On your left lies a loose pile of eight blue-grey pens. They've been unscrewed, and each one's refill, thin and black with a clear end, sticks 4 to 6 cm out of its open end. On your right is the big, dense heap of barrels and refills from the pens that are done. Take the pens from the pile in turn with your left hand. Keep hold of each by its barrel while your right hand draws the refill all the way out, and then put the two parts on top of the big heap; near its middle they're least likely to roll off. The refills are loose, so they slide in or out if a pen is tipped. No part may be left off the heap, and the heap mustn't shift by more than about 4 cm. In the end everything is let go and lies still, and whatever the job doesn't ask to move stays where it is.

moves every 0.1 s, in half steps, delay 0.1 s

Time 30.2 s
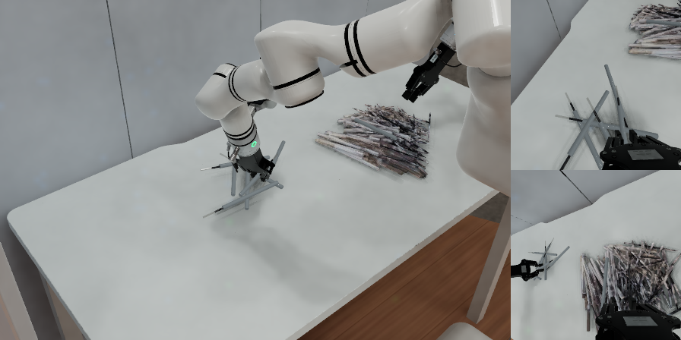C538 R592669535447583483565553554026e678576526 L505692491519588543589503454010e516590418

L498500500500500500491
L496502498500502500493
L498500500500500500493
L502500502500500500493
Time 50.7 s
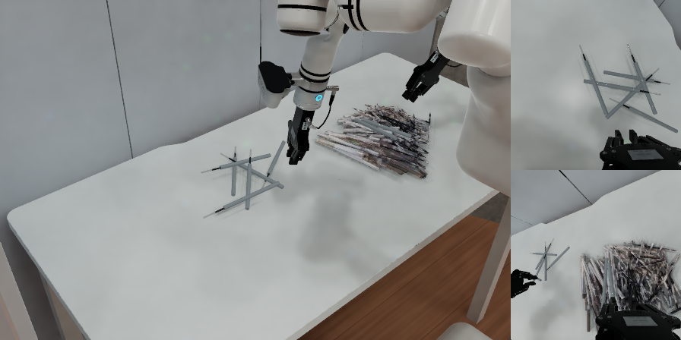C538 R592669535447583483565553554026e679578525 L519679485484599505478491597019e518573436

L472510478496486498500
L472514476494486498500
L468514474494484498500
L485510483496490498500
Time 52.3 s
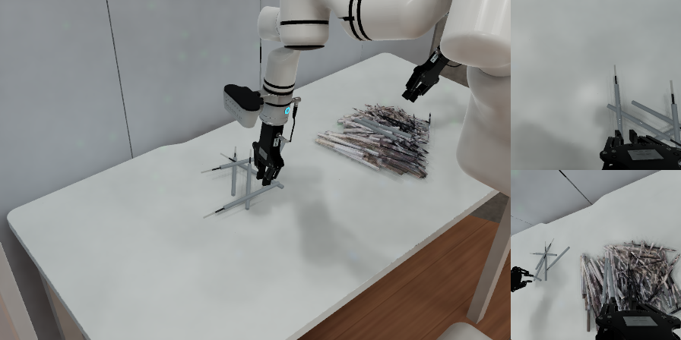C538 R592669535447583483565553554026e679578525 L507685477487599493452500588019e520578435

L504502500
L504502500
hold
hold
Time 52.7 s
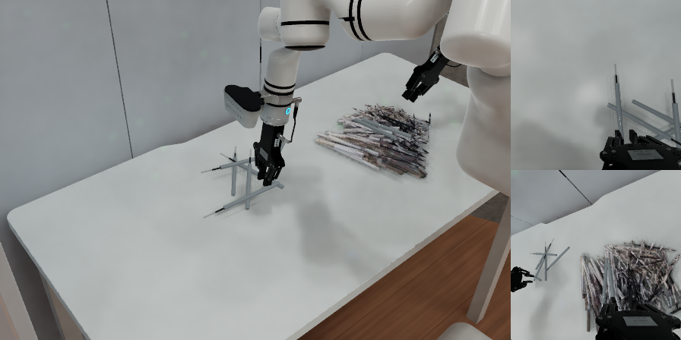C538 R592669535447583483565553554026e679578525 L507685477488599493452500588019e520578436

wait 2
L498506498
L494510498
L496510498
L496512498
L496514496
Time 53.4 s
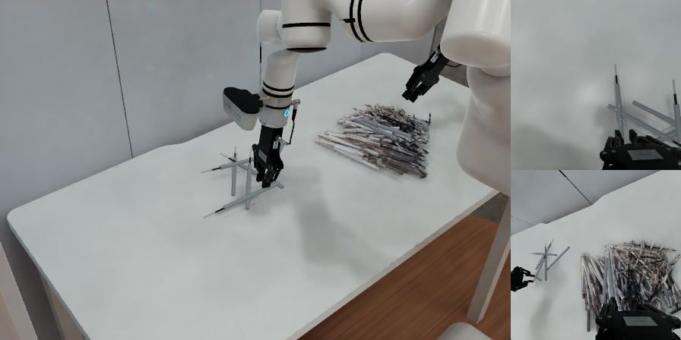C538 R592669535447583483565553554026e679578525 L506687477487599493452500588019e521579436

L496512496
L496512498
L496514498
L500512498
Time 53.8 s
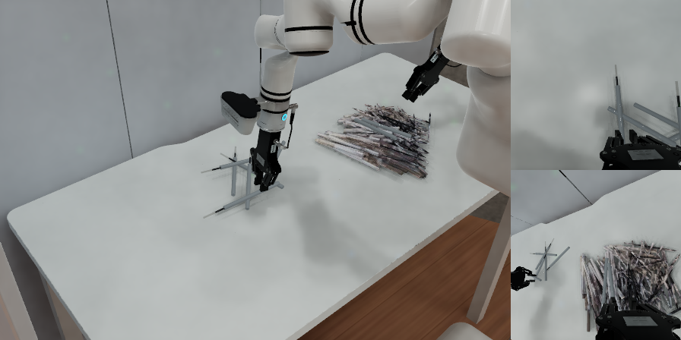C538 R592669535447583483565553554026e679578525 L505689476487599493452500588019e521581436

L500512496
L498514498
L498514498
L502512498
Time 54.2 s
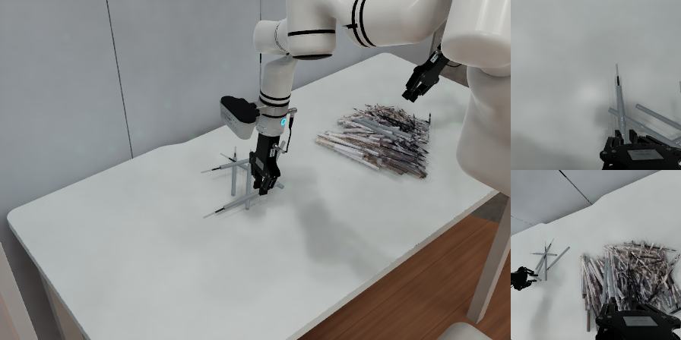C538 R592669535447583483565553554026e679578525 L505691476487599493452500588019e523582436

L502512498
L500510498500500498481
L500506498500500498481
L500504498500500500491
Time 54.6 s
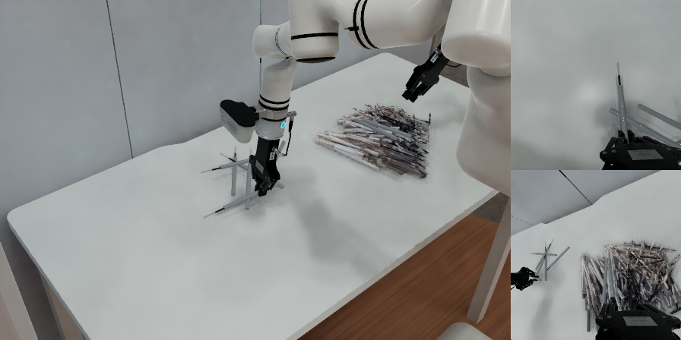C538 R592669535447583483565553554026e679578525 L505692476488599493452500588008e523583437

L500502498500500500493
L500502498500500500493
L500502498500500500493
L500500500
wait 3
L500486500
L502474500
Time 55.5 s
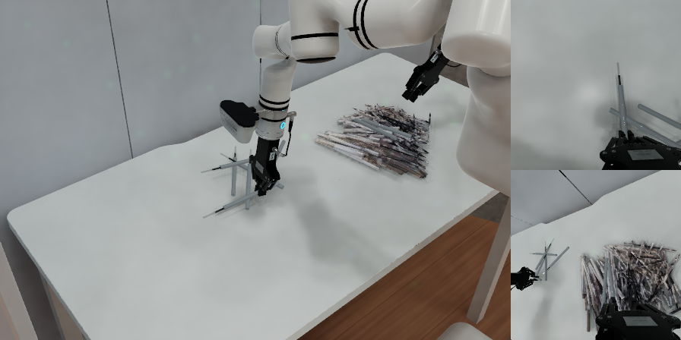C538 R592669535447583483565553554026e679578525 L506692476489599493452500588008e522582436

L502456504502510504493
L508446507504520506493
L521444514508528507493
L531448518509532509493
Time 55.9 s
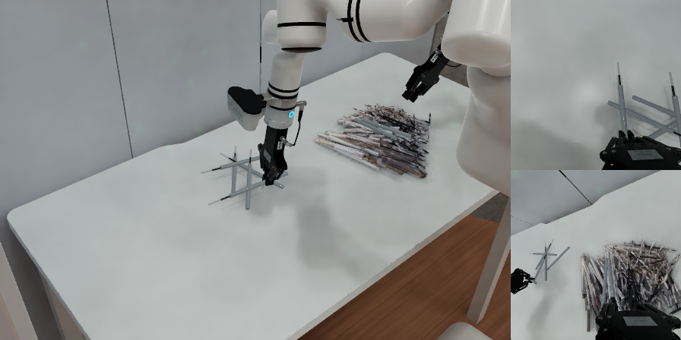C538 R592669535447583483565553554026e679578525 L510683477486599497463497593008e518576434

R494500496 L544458523509534509493
R487500491 L550468528509534509493
R479500486502502500500 L556476530512536507493
R473500484 L560480530512536505493
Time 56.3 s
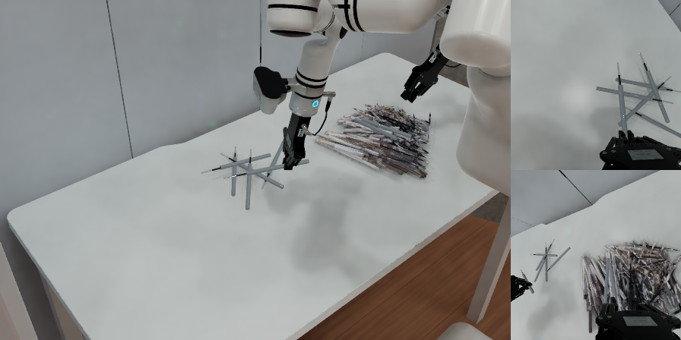C538 R590669534446583484567553552026e678578526 L522677482482598508487490599008e516571433

R469498482 L560484528512536505493
R465498483502500502500 L562486531512536505493
R463498479502502502500 L566492529512536503493
R466500477 L568492529512536501493
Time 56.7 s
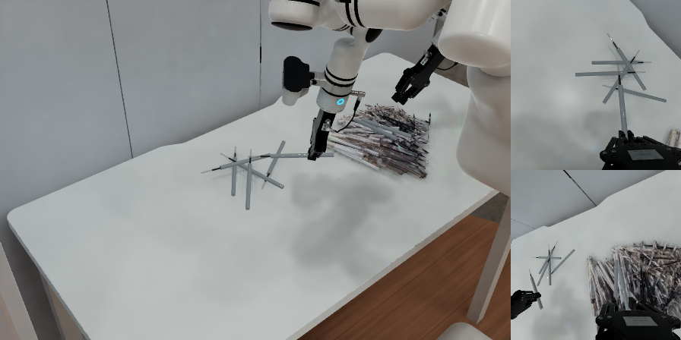C538 R584669531446583486568553551026e675577527 L535675487484597520512482598008e517570435

R463498479 L568494529512536501493
R463498479502500502500 L570494531512536501493e512524507
R463498479 L570496529512536501493e512528505
R466498477504500500500 L571500523510534499493
